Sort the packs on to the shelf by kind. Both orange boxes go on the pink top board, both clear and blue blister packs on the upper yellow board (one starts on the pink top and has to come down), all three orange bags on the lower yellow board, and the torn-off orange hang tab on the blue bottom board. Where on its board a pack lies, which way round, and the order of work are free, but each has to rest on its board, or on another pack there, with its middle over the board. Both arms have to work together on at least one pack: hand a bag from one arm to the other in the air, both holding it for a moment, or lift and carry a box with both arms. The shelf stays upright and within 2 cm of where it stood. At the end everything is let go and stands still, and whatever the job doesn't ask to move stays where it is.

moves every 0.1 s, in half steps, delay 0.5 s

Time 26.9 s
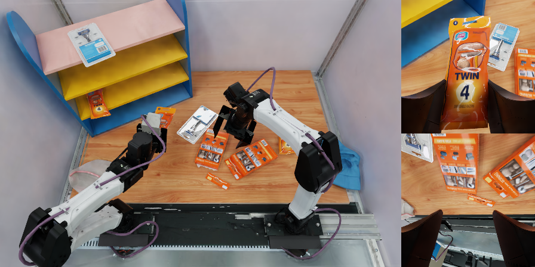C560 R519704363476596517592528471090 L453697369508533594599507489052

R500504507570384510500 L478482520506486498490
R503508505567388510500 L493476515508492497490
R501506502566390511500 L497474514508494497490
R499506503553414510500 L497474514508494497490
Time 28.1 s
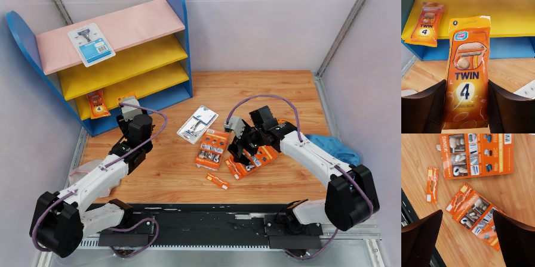C560 R530710354441578521538504593090 L433687379458525587590502543052

R491498508505498507500
R493496507
R496496505
hold
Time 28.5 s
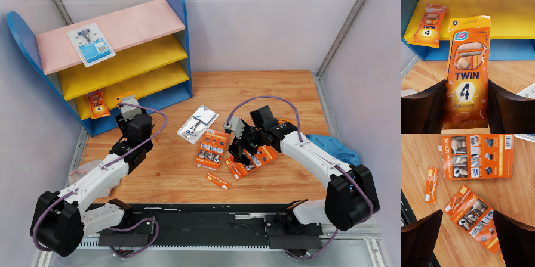C560 R529710354440577520535502594090 L432687379457525587590503544052

hold
hold
hold
hold
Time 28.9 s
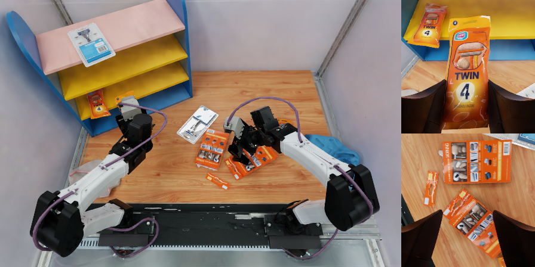C560 R528710355437575521534501594090 L432687379456525587590503544052

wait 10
L494500516
L487502531
L471502568
L462502596
L458500619501508502490
L459496628503512501490
L467496622506514501490
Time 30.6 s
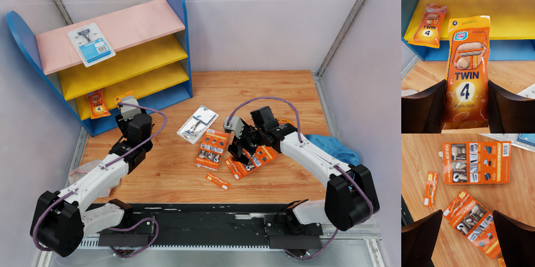C560 R528710355437574521533501594090 L432687379456525586589502545051

L473498616506514501490
L482506597506514501490
L486514582506512501490
L491520562506512501490
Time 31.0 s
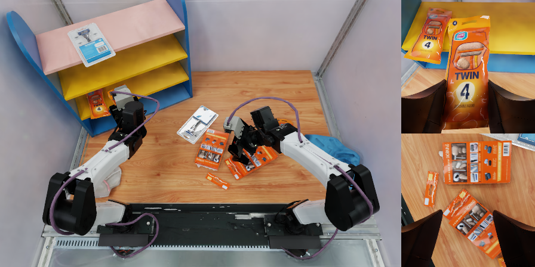C560 R528710355437574521533501594090 L422690392452527583587503549051

L495524549506510501490
L501522533506508501490
L505518525506506501490
L507506517507506503490
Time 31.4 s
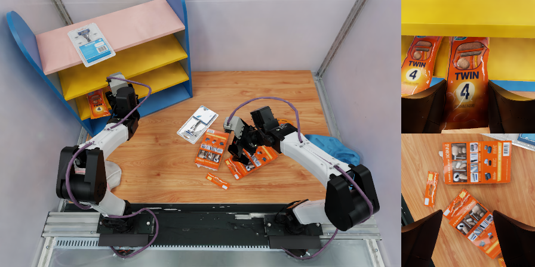C560 R528710355437574521534502594090 L416692409453528584588502548051

L505502511504506502490
L505502507501506502490
L505504504
L504504502
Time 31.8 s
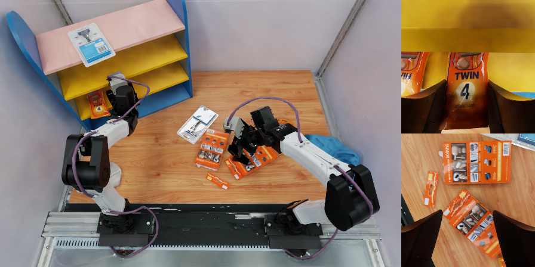C560 R528710355437575521534501594090 L414698415455528585589502546051

L504504502
L504504502
L503506501
L502506499
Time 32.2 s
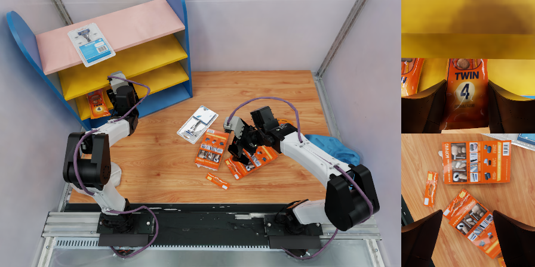C560 R528710355437575521534501594090 L414698416456526586589501545051

L502506499
L501506497
L499506498
L501504497
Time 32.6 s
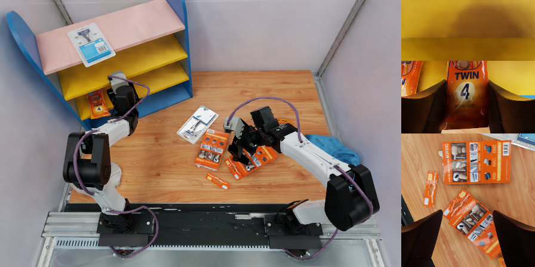C560 R528710355437575521534501594090 L414697416457525587590501544051

L501504497
L501504497
L501504497
L501504497
L499504498
L501504497
L501504497
L499504498
L499504498
L499504498
L499504498
L499504498
L499504498498500501540
L499502498500500500540
L499500498500500500537
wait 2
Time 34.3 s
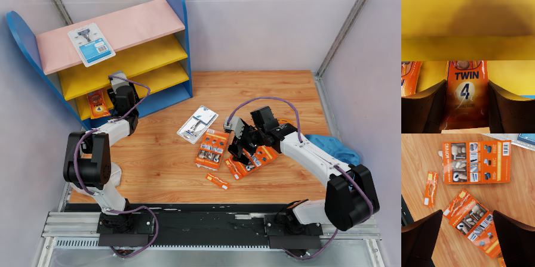C560 R528710355437575521534501594090 L414698417458525587590501544051

hold
hold
L504488492
L507474485
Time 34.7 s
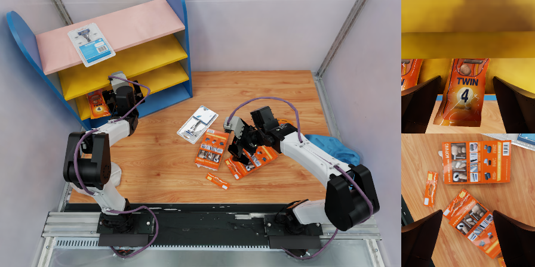C560 R528710355437575521534501594090 L414698417457525587590501544090

L524458450
L542442413
L553440372497496502500
L561446349493492505500
L540430368491490504500
L519416390488488503500
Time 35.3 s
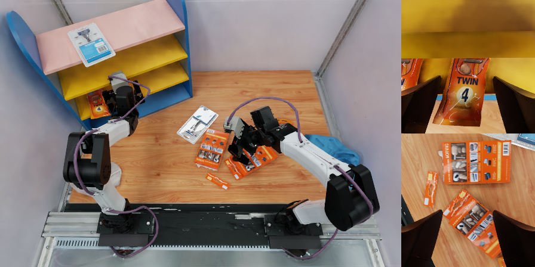C560 R528710355437575521534501594090 L414698416457526587590502544090

L491382434489486505500
L478346464493486505500
L473318482499488503500
L471318483499490503500
